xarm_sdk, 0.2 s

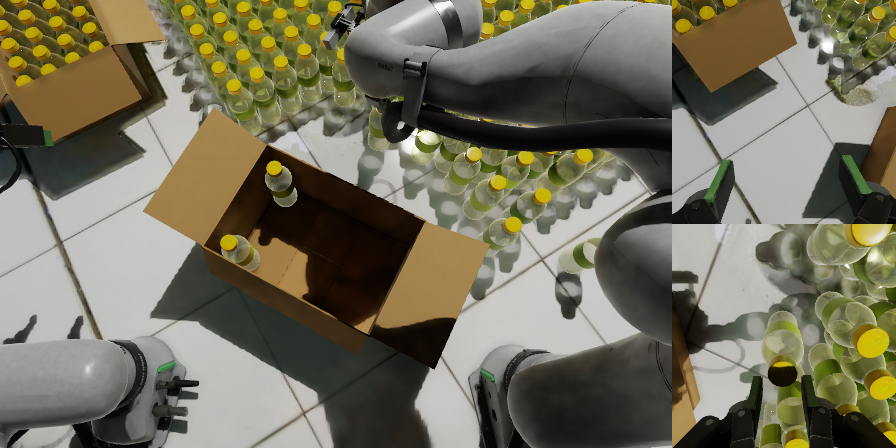R 531 -112 198, -1 0 -100, 89 -45 -1, 39. L 343 445 370, 44 -2 -90, 3 -100 4, 90. Camera 57 -47 925, 28 3 -96, 2 -100 -3
right.set_servo_cartesian([530.7, -111.7, 197.6, -179.6, 0.2, 63.1])
right.set_gripper_position(361)
left.set_servo_cartesian([343.2, 445.4, 370.0, 177.6, -26.0, 3.0])
left.set_gripper_position(845)

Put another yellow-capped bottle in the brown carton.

right.set_servo_cartesian([530.7, -111.9, 185.0, -179.6, 0.2, 63.1])
right.set_gripper_position(429)
